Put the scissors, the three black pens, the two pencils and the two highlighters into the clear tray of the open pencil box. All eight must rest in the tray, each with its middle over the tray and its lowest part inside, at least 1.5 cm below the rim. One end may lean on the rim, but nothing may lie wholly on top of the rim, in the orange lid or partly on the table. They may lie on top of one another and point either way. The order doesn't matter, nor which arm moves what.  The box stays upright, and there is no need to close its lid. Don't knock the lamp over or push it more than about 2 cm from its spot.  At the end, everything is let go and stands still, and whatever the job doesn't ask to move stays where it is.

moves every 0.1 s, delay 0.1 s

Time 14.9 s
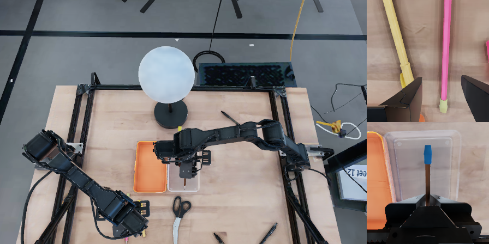C565 R505746321498600502600502497006 L452752273500600500400500494037

R498500505
hold
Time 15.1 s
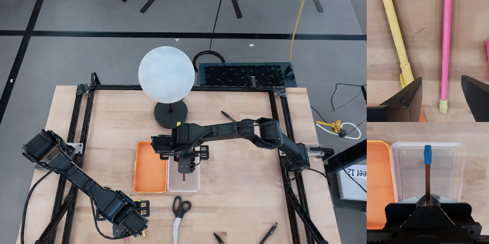C565 R504746324499600501600501500006 L452752273500600500400500494037

hold
hold
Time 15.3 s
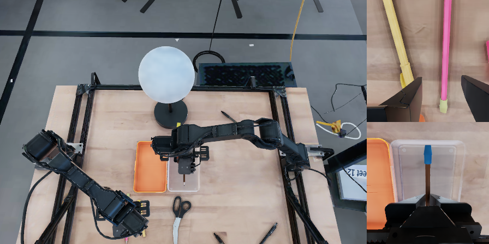C565 R504746324499600501600501500006 L452752273500600500400500494037

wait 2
R500510500 L496508493500501500500
R500521499 L493516485500502500500
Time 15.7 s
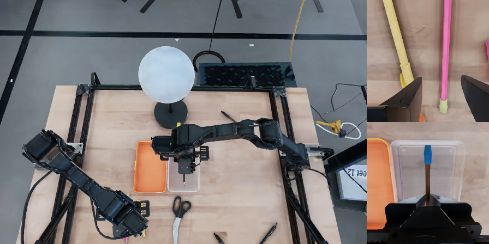C565 R504747324499600501600501500006 L451753273500600500400500494037

R500530500 L493523487
R499533500 L496526494
